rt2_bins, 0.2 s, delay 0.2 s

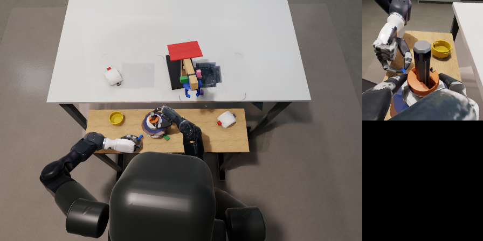R 433 106 43, -14 86 -49, 99 16 1, 46, tips -1 83 170, 6 146 175, -6 102 117, -26 105 118, -44 107 116. L 365 182 -58, 65 -58 -49, -66 -75 1, 7, tips -6 89 179, -5 123 181, 9 98 122, 27 101 123, 45 104 119. Camera 12 -37 1085, 37 1 -93, 4 -100 0

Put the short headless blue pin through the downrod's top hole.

0 128 128 128 128 128 128 153 128 128 128 128 128 128 128 128 128 128 128 128 128 128 128 126 125 161 128 129 128 255 128 128 128 128 128 128 128 128 128 128 128 128 128 128 128
